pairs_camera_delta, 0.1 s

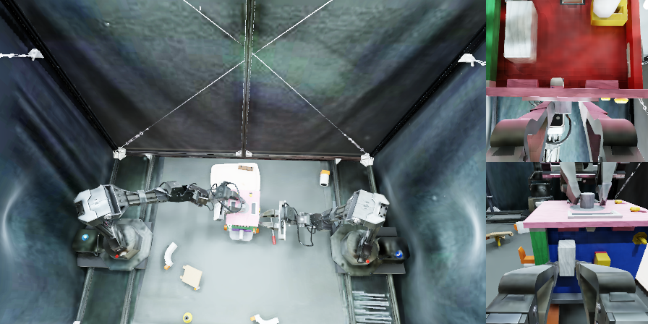R 64 232 1168, -98 0 18, 8 -89 45, 18. L 0 170 1126, 91 26 32, 9 -89 45, 26. Camera 1254, 2 -44 -90

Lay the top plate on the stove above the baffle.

R: grip=-18 | L: position x=+0 y=-4 z=+0 rotation rx=+0.1 ry=+0.0 rz=-0.7 grip=+1
